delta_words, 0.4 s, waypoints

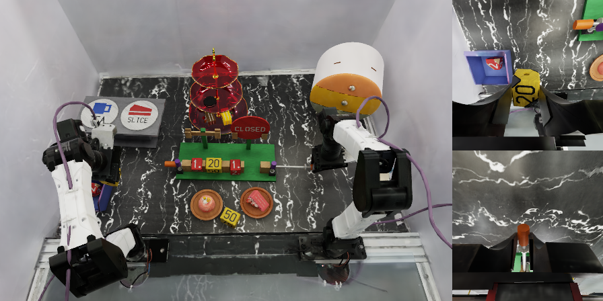R 293 892 454, 18 98 -1, -3 -1 -100, 20. L -364 770 373, 1 91 42, 100 2 -7, 44. Camera 940, -2 86 51, 100 2 0

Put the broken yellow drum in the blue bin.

R right 0 tipaway 0 close 12 L left 115 down 37 near 31 tipnear 2 ccw 1 tipright 2 close 11
